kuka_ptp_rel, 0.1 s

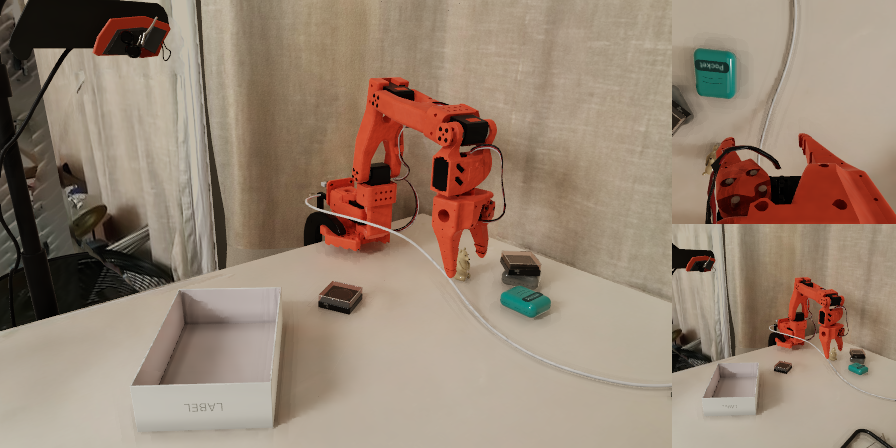R joints 5 10 0 79 107, 212 -12 66, 1 0 -100, 17 -99 0, 54. Camera 578 -412 314, -79 50 -36, 53 85 1

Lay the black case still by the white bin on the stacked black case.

PTP_REL {A1 2.97, A2 -1.16, A3 1.85, A4 -0.67, A5 -1.13}
GRIP(54.7)
